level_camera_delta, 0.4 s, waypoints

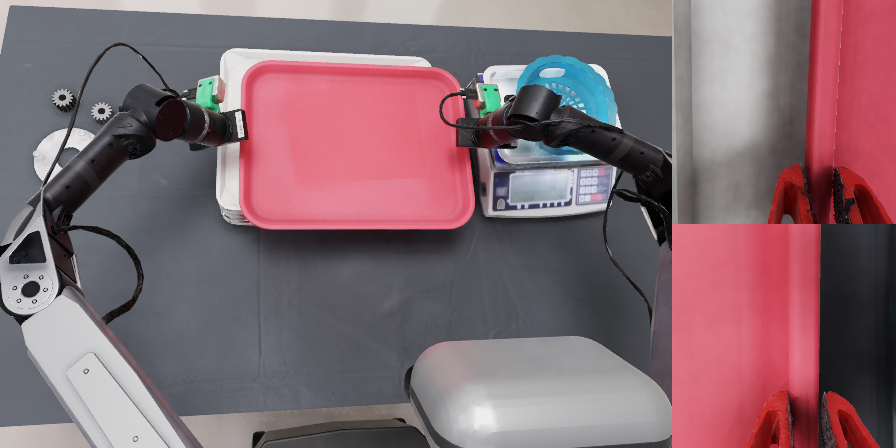R 367 835 415, -1 96 27, 100 0 3, 9. L -72 838 400, 43 85 29, 89 -46 4, 9. Camera 1010, 12 95 28, 99 -13 0

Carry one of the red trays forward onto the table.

R615498391501500500491 L614498389501501499491
